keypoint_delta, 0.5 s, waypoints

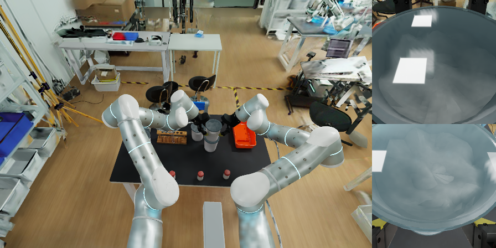R 244 1055 880, -58 82 3, 6 0 100, 76. L 149 1054 884, 56 83 -3, -4 -1 -100, 77. Camera 1269, 0 75 67, 100 0 0

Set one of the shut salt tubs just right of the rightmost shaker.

R494470500501500504499500496 L503466500502501505502499495
